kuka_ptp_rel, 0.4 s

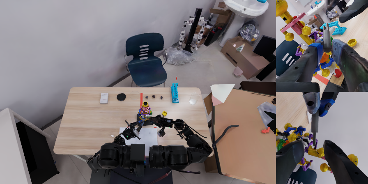R joints 20 52 -46 89 -53 -11 42, 281 -51 213, 28 92 -29, 3 29 96, 21. L joints 3 -32 41 86 12 10 -34, 270 4 199, 65 -75 9, -58 -57 -58, 10. Camera -139 9 1249, 53 2 -85, 1 -100 -2

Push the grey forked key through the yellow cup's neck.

R: PTP_REL {A1 -0.63, A2 1.39, A3 0.41, A4 0.45, A5 0.83, A6 -0.70, A7 0.49}
R: GRIP(21.5)
L: PTP_REL {A1 -1.80, A2 -5.65, A3 -1.02, A4 1.06, A5 -0.94, A6 -5.14, A7 -3.17}
L: GRIP(0.0)
